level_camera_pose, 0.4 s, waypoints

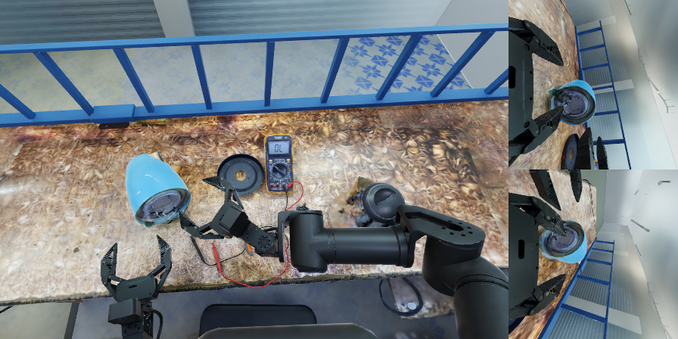R -176 602 252, -82 11 56, 55 -14 82, 95. L -303 645 157, -25 4 97, 96 15 24, 95. Camera 747, 0 88 47, 100 0 0
R456651313418511556555486582095 L424661289475504597596515524095

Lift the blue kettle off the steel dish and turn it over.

R460660313424511564563487577095
